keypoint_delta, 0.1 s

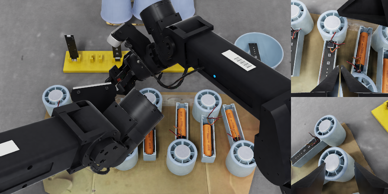R -84 614 439, -78 62 -3, 32 44 84, 38. L -80 604 327, -14 79 60, 98 3 20, 0. Camera 700, 0 83 55, 100 0 0

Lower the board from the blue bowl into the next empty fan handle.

R524468500497506520513509522 L529507469473478522474477518
